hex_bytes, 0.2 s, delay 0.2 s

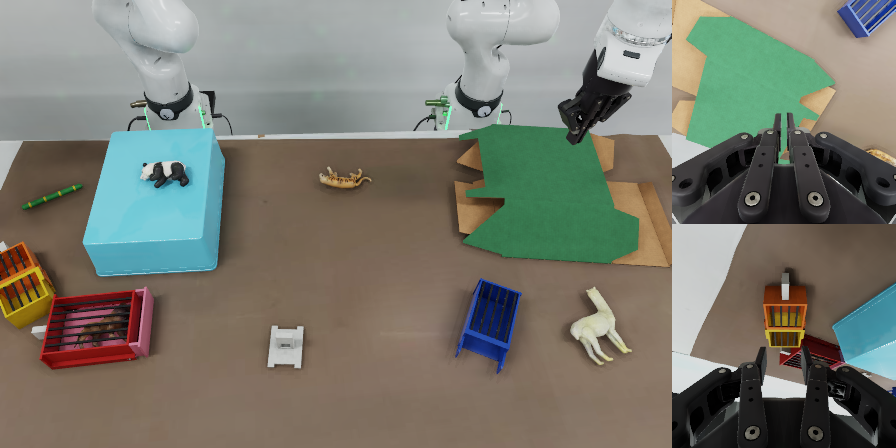R -674 706 576, 35 82 -46, 79 1 61, 39. L 428 601 634, 0 100 0, -93 0 -37, 8. Camera 889, 2 81 59, 100 -2 0

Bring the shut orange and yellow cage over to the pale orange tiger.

8B08008FD8008008008FE800800800800800800E71
